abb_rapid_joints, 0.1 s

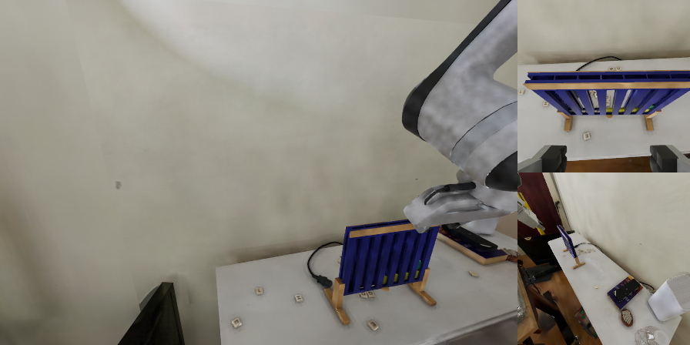R joints 120 17 -84 -155 136 186 -42, 344 82 307, 46 -8 -88, -18 -98 0, 59. Camera 139 542 531, 89 -35 -31, -37 -93 0
MoveAbsJ [120.0,17.0,-84.2,-155.0,135.8,185.9,-42.2], vmax, fine, tool0;
g_MoveTo 59.4;

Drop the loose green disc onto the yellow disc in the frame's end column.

Stop;
